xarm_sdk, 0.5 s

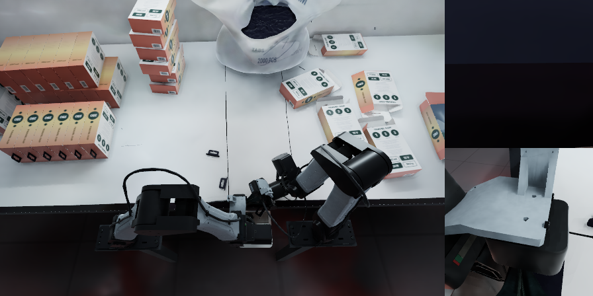R 104 -78 14, -25 88 -40, 96 27 -1, 2. L 70 -49 -59, 49 -7 -87, 0 -100 8, 3. Camera -145 -9 851, 49 1 -87, -2 -100 -2
right.set_servo_cartesian([104.2, -77.7, 14.1, -179.3, -66.6, 105.0])
right.set_gripper_position(18)
left.set_servo_cartesian([70.5, -49.4, -58.9, 174.7, -29.0, 2.5])
left.set_gripper_position(23)

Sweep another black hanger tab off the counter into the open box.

right.set_servo_cartesian([98.8, -79.5, 13.5, -177.7, -65.9, 103.3])
right.set_gripper_position(24)
left.set_servo_cartesian([69.5, -47.6, -59.7, 174.9, -28.9, 2.2])
left.set_gripper_position(10)
